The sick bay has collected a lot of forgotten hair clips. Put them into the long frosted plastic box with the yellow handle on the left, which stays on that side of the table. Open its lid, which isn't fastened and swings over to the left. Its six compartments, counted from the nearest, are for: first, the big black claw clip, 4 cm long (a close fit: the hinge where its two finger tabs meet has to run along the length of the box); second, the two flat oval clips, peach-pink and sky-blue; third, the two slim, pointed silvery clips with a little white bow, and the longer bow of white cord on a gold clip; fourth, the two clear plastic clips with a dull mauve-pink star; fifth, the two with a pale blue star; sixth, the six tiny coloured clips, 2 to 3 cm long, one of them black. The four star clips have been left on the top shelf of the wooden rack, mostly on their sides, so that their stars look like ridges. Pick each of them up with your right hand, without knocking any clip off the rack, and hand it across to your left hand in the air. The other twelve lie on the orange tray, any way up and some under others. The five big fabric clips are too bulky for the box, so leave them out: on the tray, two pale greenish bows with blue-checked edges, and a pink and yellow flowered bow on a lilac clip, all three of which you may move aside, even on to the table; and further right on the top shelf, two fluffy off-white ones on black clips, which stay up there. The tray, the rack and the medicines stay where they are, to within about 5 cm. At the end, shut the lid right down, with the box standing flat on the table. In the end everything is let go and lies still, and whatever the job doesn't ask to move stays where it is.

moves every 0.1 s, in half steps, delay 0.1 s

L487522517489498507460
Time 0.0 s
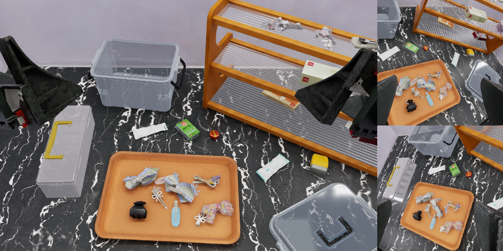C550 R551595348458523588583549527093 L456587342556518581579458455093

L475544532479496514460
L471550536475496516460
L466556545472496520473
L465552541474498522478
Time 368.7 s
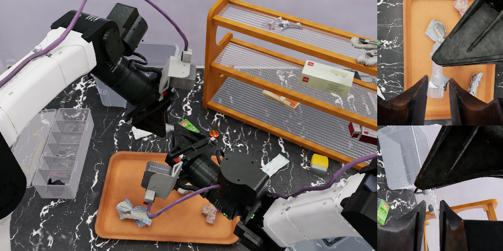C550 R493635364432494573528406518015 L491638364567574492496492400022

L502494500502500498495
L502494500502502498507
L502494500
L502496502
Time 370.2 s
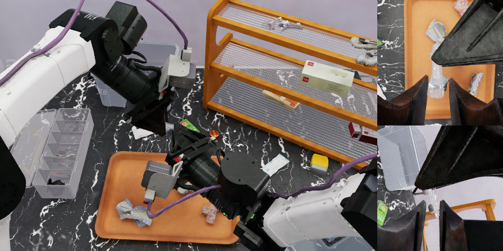C550 R493634364432493573529406517015 L491637364567574492496493400022

R500506500
R500506500
R500506500498500498516
R500506500498500498516
R502504500498500498513
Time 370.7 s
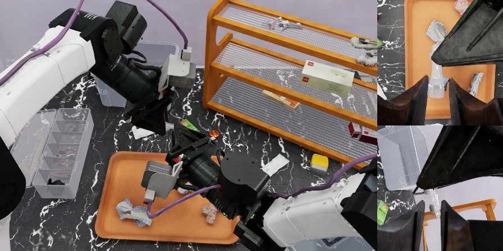C550 R493635364432494573527406518030 L491636365567574493496494400022

L500506498
L500508498
R502496500 L500508498
R502496500 L500508498
R522498498 L482502499
R540500499 L464498501
R564488503499508508510 L438496505499500508500
R583478507495514516510 L413498513499498514500
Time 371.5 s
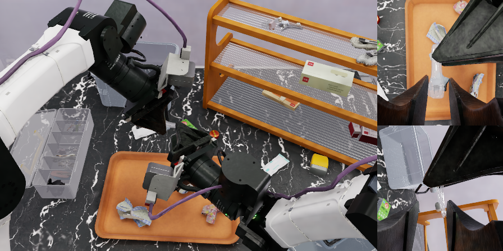C550 R495635364432495573527406519032 L490636365568573492494495400022

R578452516494524527507 L399508522502496528500
R566432519493528535500 L396522528503498540500
R548440518495526533500 L414534523500498544500
R550444524493530533500 L408550528498498552500
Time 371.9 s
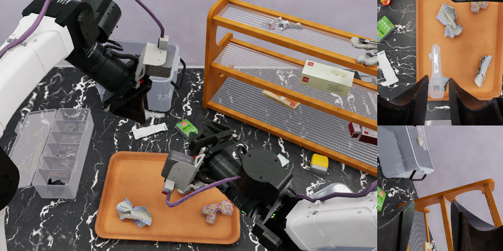C550 R504631365438493578537409521040 L480633369565576497496499400021

R549436530491534535500 L396556530497496556500
R544434529495530533500 L402548526498496552500
R546418528497532536500 L392546531498494554500
R552420528495534539500 L388546529501494558500
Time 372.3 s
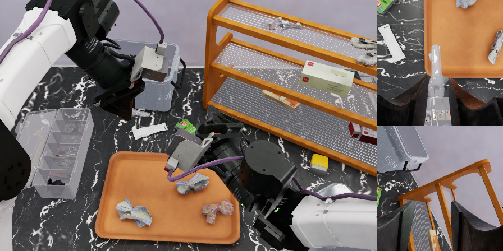C550 R508626367449492585549416521040 L471638375552586499496501400021

R546434526495532533500 L400540526500496552500
R550430528495534535500 L394542529498496554500
R554428528493536537500 L388542533499496558500
R550438524495532533500 L398536528500496552500
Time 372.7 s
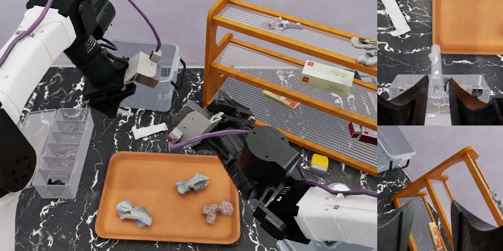C550 R513617371462490592564425518040 L461642381535594503497504400021

R556430526495534535500 L390540527499494556500
R558430525493536537500 L384536527499494558500
R552438524495532533500 L396532524498496552500
R554434524495534535500 L390536529499496556500
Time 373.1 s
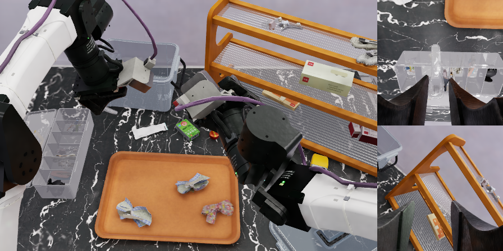C550 R518609374477490597575435512040 L451646386518598506498506400021

R558436521493534535500 L386538529499496558500
R554442520492532531500 L396530528500496554500
R554440520493532533500 L396540530498496552500
R554444520493532533500 L398550534496496552500
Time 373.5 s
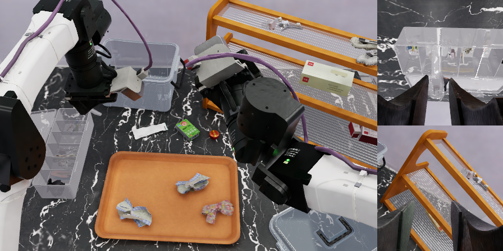C550 R523603377489492599583445505040 L442650390503600506498506400021

R552450520492530531500 L402554532494496551500
R554450526493534533500 L420540523493498543500
R553456532489536535500 L437520513497498534500
R551466540487538535500 L452498506500498526500
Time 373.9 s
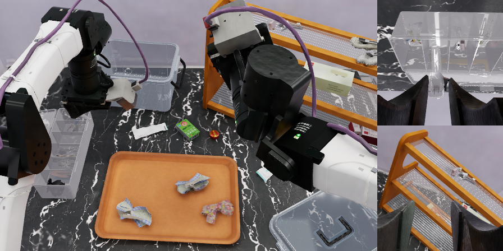C550 R529593379504496600592460495040 L434659394489599503498503400021

R550480546485538533500 L460490501500498522500
R546500548482536532500 L462490499500498520500
R542510551482536530500 L462492497498498520500
R538514551484534527500 L465496495497498518500
